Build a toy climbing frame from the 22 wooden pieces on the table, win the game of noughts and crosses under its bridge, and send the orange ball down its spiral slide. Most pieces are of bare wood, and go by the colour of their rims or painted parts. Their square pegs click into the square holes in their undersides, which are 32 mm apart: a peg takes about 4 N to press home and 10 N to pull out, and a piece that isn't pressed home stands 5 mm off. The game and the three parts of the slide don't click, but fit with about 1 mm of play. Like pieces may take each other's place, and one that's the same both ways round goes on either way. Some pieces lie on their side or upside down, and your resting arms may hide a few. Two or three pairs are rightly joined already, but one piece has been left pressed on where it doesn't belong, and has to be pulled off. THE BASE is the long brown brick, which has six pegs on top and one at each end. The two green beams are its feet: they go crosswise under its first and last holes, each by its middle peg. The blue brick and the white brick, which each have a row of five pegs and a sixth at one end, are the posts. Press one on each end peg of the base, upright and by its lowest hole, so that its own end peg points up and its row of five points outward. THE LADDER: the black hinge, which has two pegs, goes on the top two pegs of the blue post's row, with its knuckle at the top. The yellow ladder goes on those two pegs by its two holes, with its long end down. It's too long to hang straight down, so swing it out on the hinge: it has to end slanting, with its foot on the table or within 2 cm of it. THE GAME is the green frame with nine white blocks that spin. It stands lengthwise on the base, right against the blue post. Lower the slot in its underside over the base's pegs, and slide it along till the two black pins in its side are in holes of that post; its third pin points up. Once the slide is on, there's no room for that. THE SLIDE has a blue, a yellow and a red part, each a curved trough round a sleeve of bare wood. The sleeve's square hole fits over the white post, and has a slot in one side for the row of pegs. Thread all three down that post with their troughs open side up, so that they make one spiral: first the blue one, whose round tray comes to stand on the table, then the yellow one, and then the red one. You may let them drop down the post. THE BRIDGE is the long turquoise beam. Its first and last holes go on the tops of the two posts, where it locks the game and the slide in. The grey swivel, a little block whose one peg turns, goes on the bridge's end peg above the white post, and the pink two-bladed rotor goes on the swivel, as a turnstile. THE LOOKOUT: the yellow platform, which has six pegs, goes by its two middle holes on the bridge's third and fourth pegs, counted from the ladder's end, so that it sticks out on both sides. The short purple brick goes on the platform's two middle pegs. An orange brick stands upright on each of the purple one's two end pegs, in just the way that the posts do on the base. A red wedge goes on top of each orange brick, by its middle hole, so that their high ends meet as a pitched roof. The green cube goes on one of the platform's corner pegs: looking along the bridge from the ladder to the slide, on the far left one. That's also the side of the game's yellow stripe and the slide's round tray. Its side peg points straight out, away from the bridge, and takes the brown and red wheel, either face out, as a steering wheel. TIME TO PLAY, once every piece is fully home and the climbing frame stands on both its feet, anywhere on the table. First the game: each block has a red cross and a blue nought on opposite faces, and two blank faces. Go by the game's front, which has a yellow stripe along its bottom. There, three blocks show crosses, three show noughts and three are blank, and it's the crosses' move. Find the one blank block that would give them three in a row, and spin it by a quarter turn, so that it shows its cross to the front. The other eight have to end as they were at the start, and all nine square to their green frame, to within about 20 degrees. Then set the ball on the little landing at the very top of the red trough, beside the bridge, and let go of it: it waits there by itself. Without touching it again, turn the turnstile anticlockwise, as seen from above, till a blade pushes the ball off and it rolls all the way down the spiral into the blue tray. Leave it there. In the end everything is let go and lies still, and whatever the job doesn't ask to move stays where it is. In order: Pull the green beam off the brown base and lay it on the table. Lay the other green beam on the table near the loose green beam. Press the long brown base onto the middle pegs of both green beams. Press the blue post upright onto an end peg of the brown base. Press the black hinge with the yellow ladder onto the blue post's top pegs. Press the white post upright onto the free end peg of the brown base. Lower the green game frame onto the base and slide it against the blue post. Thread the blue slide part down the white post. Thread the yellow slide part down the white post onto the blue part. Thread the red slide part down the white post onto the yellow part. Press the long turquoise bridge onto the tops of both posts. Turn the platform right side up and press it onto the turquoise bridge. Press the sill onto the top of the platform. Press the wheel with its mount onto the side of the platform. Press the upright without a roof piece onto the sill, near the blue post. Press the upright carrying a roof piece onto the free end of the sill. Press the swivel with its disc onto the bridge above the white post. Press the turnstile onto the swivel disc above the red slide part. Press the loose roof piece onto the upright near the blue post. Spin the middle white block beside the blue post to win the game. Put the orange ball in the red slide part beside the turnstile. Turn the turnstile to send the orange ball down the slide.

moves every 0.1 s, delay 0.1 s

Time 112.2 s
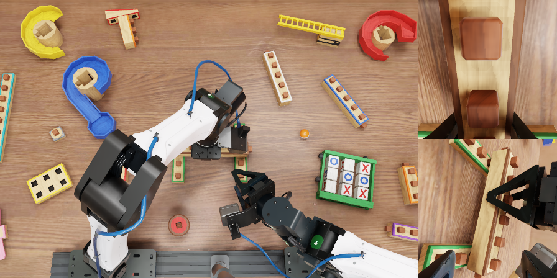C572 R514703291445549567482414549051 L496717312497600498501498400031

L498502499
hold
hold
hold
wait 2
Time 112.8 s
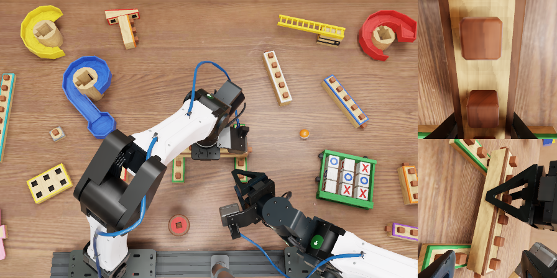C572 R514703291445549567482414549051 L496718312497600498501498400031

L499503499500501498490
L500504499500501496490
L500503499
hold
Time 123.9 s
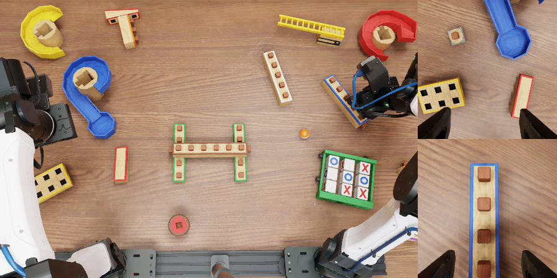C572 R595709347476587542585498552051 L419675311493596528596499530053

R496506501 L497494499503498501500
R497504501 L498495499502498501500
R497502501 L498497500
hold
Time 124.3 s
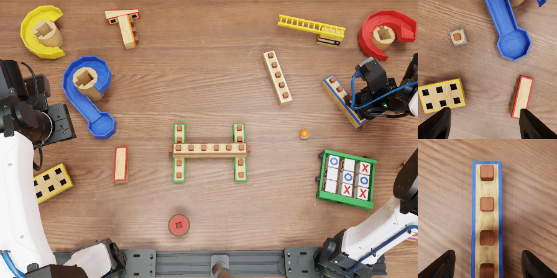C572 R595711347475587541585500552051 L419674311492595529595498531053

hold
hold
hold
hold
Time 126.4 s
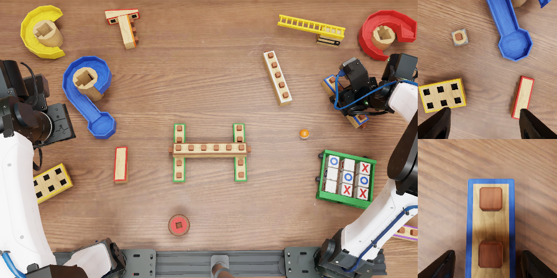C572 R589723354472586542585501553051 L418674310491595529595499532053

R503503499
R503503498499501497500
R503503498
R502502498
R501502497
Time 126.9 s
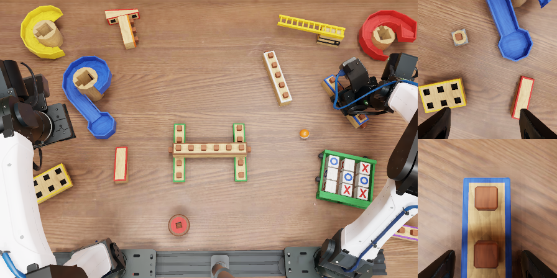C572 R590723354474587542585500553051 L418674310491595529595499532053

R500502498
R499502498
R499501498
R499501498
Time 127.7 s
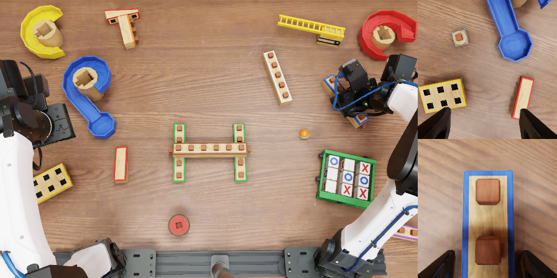C572 R590724353475587541585500552051 L418674311491595529595499532053

R500499501500499500460
R500499501500499500460
R500499501500499500470
R500499501500499500470
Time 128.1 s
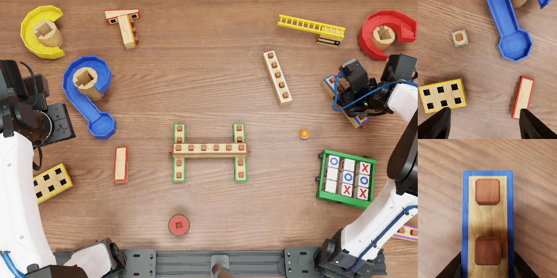C572 R590724353475587541585500552031 L418674311491595529595499532053

R500499501500499500470
hold
R500498501
R500498501
R500498502
R500499502
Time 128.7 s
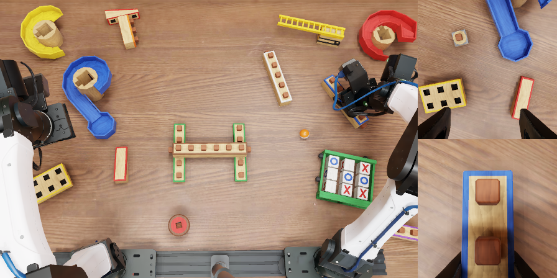C572 R590724353475588541585500553031 L418674311491595529595499532053

R500499502
R500499502
R500499502
R500499502
R500499502
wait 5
R501484503502501500490 L508505506500506499500
R501469504503501500490 L516510512499512498500
R502459506504501499490 L521513514498516497500
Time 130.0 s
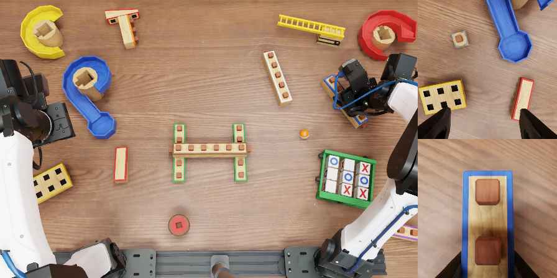C572 R590723353474588540585501553031 L418674312491595530595499531053

R493460498502504505490 L530515514498522497500
R484466490499509510490 L535515515500527497500
R477474483494513515490 L540516514500530497500
R474480479491517518490 L542520510498531496500
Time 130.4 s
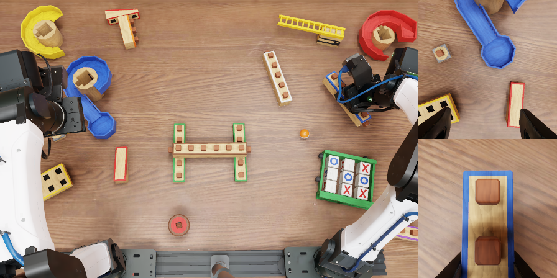C572 R589717352472588539586505551031 L424677317497595531599498516053

R473484475489519519490 L543522506497530496500
R473485474488520519490 L543522504498530496500
R474483475487520519490 L543521502498529497500
R475483476487519519490 L543521500498529497500
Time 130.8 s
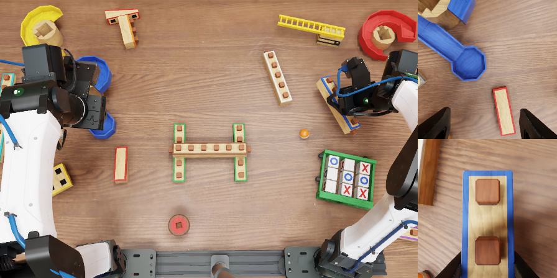C572 R580713345462586533590527534031 L436681323508595531599497485053

R476484476486519518490 L543521498498529496500
R476485475486519517490 L542521496499529496500
R476484475485519517490 L543521495499530496500
R476484474485519517490 L544520493499530496500
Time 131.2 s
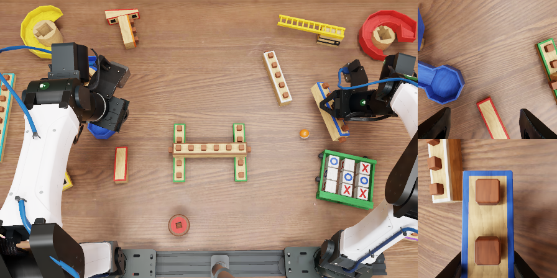C572 R574709339453584528588545513031 L447685325517594529591496460053

R477484475484519516490 L544520491499530496500
R477485474483519516490 L543520489499529496500
R478485475483519515490 L543520487500529496500
R478485474483519515490 L543520486500529495500
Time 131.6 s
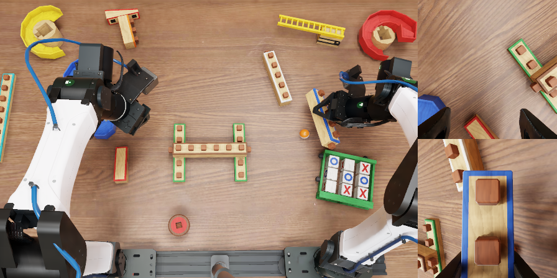C572 R567706333446581523581557490031 L459689326526593525577495437053

R478486474482518515490 L543520483500529495500
R478486474481518515490 L543519482499529495500
R479488476481518514490 L542519479499529495500
R479488476481518514490 L541519479500529495500
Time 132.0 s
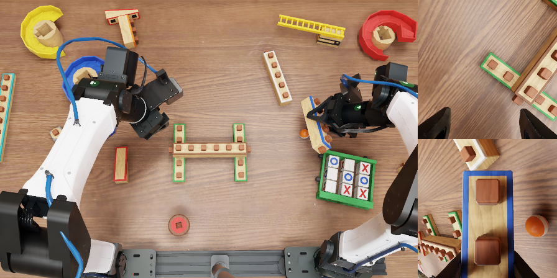C572 R562703327439577518570563467031 L471693324535592519558495419053

R479489476480518514490 L541518477501529495500
R480490477479517514490 L540518475500529494500
R480493479478517513490 L539518472500529494500
R480495480478517513490 L538518471500528494500
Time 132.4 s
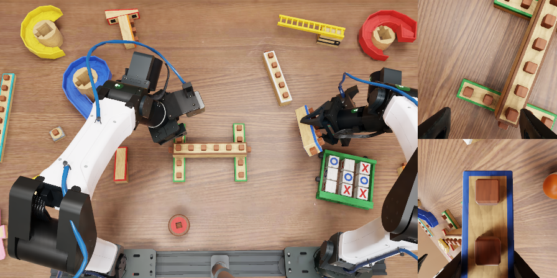C572 R556701322432572514556562445031 L483697321542590512534497406053

R480500480477516513490 L535516470501528494500
R481503480476515513490 L533513470501527494500
R481505483475515513490 L526517475500519495500
R481507484474516513490 L521522481499512497500
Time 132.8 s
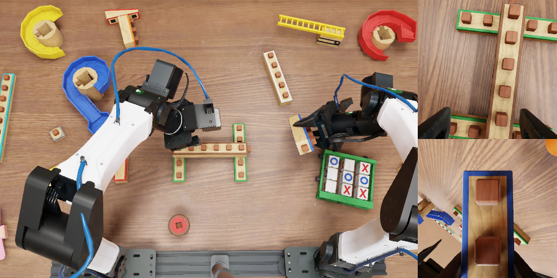C572 R551701319427567510540555427031 L493700317548588505511500401053

R481509484473516513490 L512520483497506498500
R481509484472515513490 L506515483496504499500
R482510486473514512490 L503509485496503499500
R482510486473514512490 L503507486496503499500
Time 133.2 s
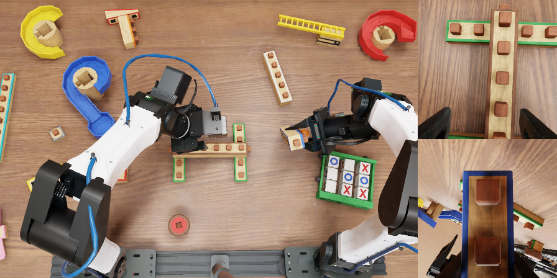C572 R546703316421561505525539411031 L496704316549587505506502400053

R483510486472514511490 L504506486496503499500
R483509485471513511490 L504506486496503499500
R482509486472513510490 L503505488497503499500
R482508487473512509490 L502503492498502499500
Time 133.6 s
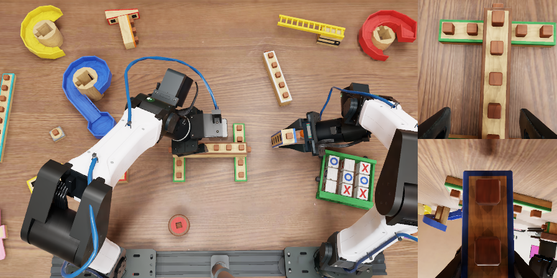C572 R541706315416554501512519402031 L497705314549587502504500400053

R486505487478509507490 L501501496
R488503489485507505490 L501500498
R489502491491505503490
R488501490492503502490
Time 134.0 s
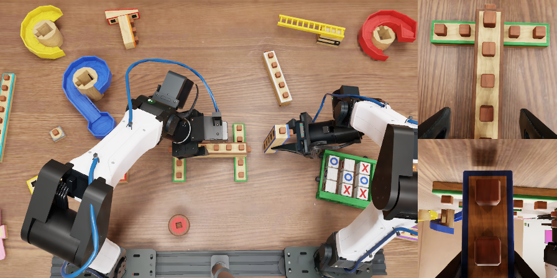C572 R537708314413550499504505400031 L497705312550587501503499400053

R489499490493503502490
R489498491495503502490
R490497491495503501490
R491495491496502501490
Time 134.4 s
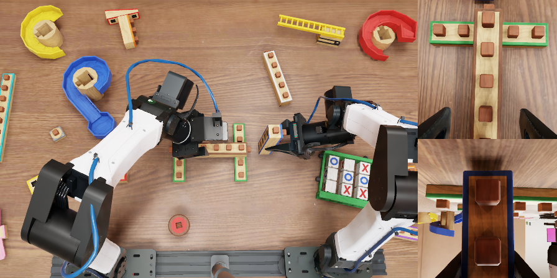C572 R534709314413550498503502400031 L497705312550587500503499400053

R495494492497502501490
R498495492497502501490
R499495492498502502490
R499495492
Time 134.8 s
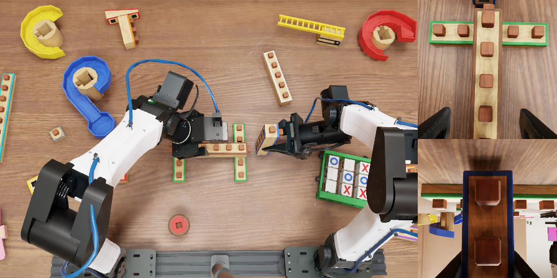C572 R532709314413550498503500400031 L497705312550587500503499400053

R499495492
R500496494
R500497497
hold
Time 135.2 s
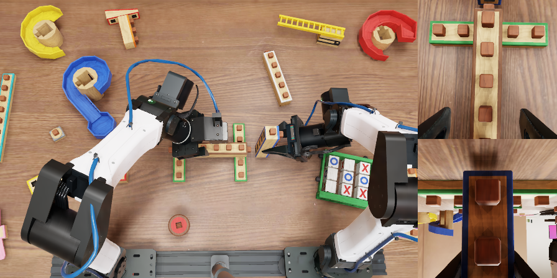C572 R532708312413549498502499400031 L497705312550587500503499400053

hold
hold
hold
L506509501500501500500
L511517501499501499500
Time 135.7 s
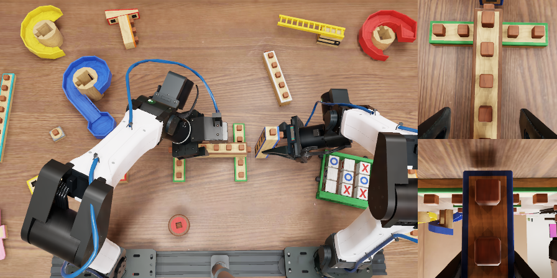C572 R532708312412548498502499400031 L497705312550587500503499400053

L511519500
L508521497496499501500
L508517499497498500500
L508516499
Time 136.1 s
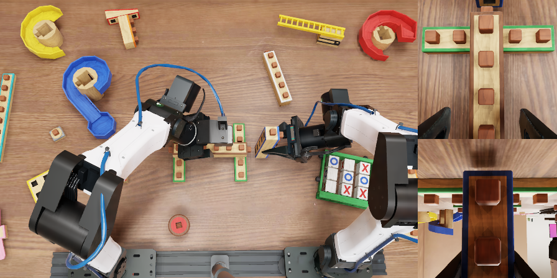C572 R532708312412548498502499400031 L501710312551586500500500400053

L505513499497498501500
L504512499497498501500
L504511501
L504512501
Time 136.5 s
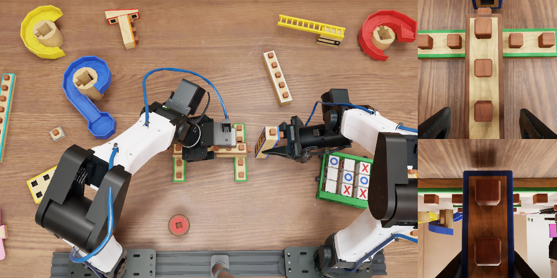C572 R532708312412548498502499400031 L503713312551586500500500400053

L503513500498497501500
L503513500498497501500
L503512500498497501500
L501510500498498501500
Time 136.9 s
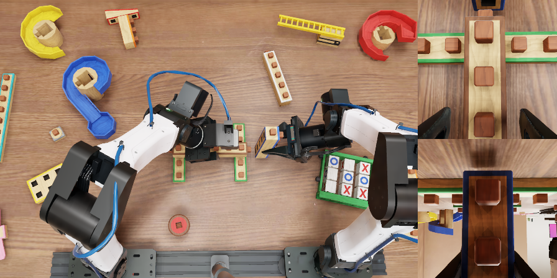C572 R532708312412548498502499400031 L505716312551586500500500400053

L499507500498498502500
L499506500498498502500
L499505501498498501500
L499505501498498501500
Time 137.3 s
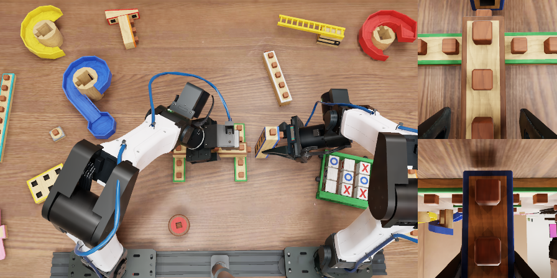C572 R532708312412548498502499400031 L505717312551586499500499400053

L499504501
L499502502
L500500502
L500500502
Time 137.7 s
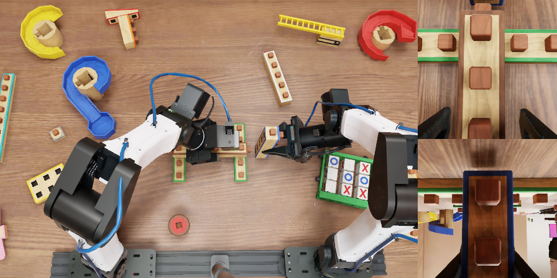C572 R532708312412548498502499400031 L505718312550586498501498400053

L500499502
L500499502
L500499502
L501499502
hold
L501499501
L501498502
L501498502
L501498502
L501498502
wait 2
L500500500500500500460
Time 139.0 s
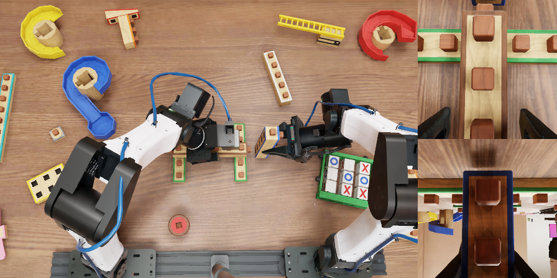C572 R532708312412548498502499400031 L505718312550586499501498400053

L500500500500500500460
L500500499500500500468
L500500499500500500470
L500500499500500500469
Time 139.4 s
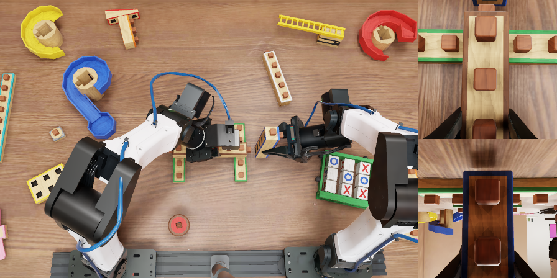C572 R532708312412548498502499400031 L505718312551586499502498400031

L500500499500500500469
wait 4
R497499501
R494499502
R493498502500501499490
R493498500
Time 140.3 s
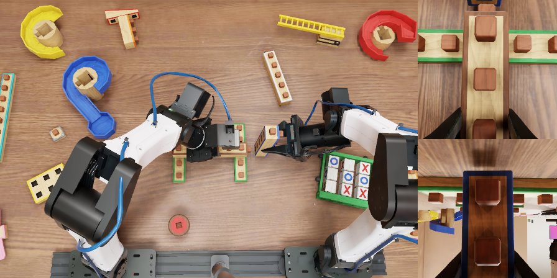C572 R531708313413548499502502400031 L505718312550586499502498400031

R495499498497501499490
R498501499497501500490
R498502498497500500490
R499502499
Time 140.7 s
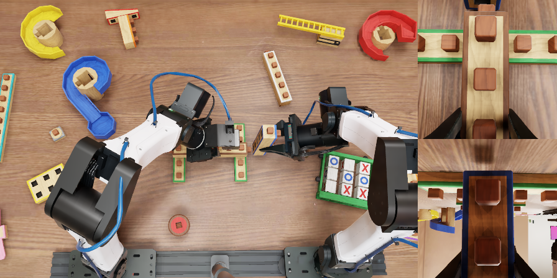C572 R530707313413549500501502400031 L505718312550586499502498400031

R499502499
R499502499
R499502500
hold
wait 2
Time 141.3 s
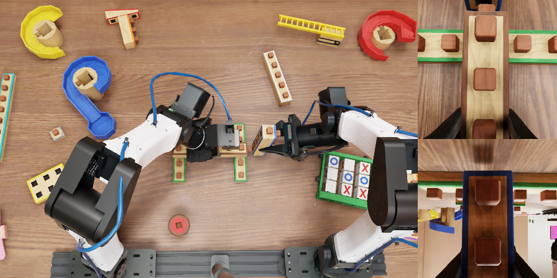C572 R530707313413549500501501400031 L505718312550586499502498400031

hold
hold
hold
R500499502
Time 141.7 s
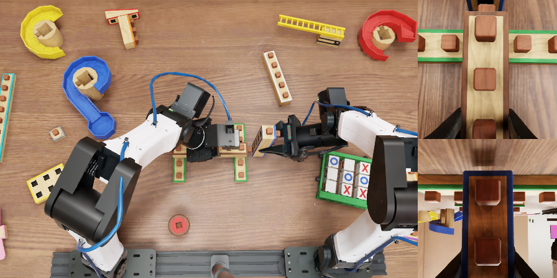C572 R530707312413549499501500400031 L505718312551586499502498400031

R500499502
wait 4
R499500499
R498500498500500499490
R498500498
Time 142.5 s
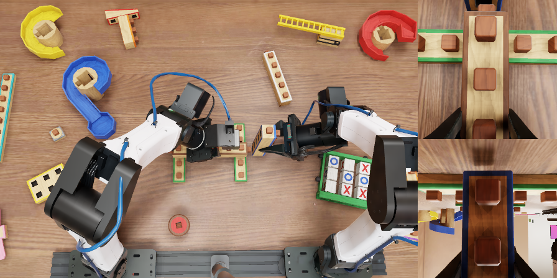C572 R530707313413549499501500400031 L505718312551586499502498400031

R499500498
hold
hold
hold
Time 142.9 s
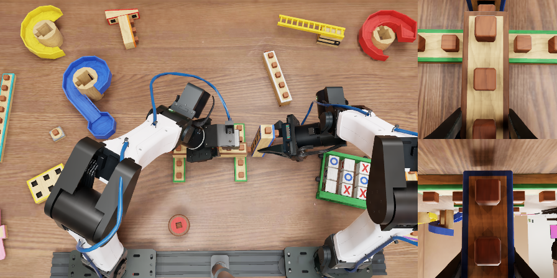C572 R529707312413549498501499400031 L505718312551586499502498400031

hold
R500499498
R500499498
R500499497
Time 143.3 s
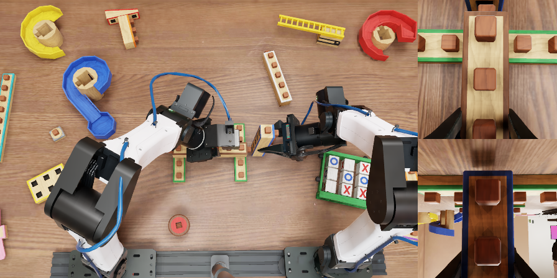C572 R529708313413549499501499400031 L505718312551586499502498400031

R500499498
hold
hold
hold
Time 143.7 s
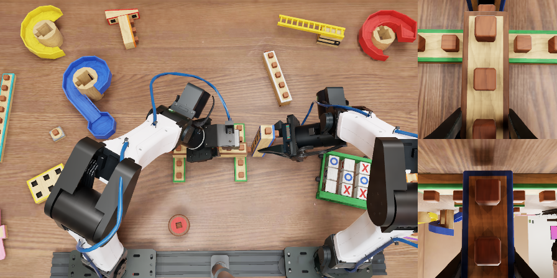C572 R529707312413549499501500400031 L505718312551586499502498400031

R500500498
R500500498
hold
hold
hold
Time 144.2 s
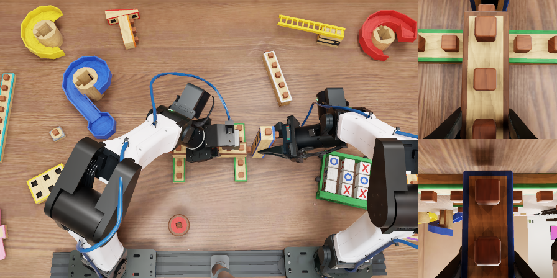C572 R529707312413549499501500400031 L505718312551586499502498400031

hold
hold
hold
hold
R499499500
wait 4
R499500500
hold
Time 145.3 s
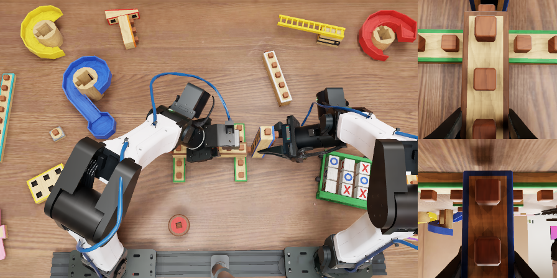C572 R529707312413549499501500400031 L505718312551586499502498400031

hold
hold
R499500500
hold
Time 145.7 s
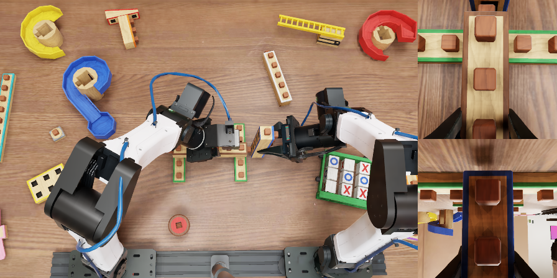C572 R529707312413549499501500400031 L505718312551586499502498400031

hold
hold
R499500500
hold
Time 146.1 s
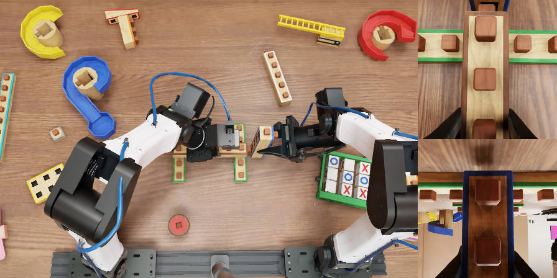C572 R529707312413549499501500400031 L505718312551586499502498400031

R496500500
R494500500
R495499499
R497500498
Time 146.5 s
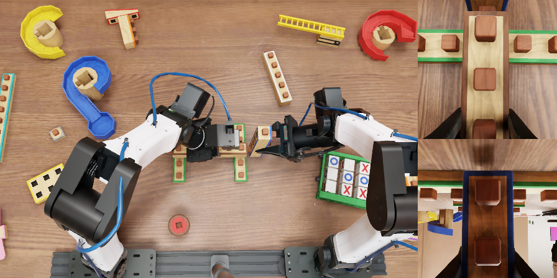C572 R528707312413550499501501400031 L505718312551586499502498400031

hold
hold
hold
hold
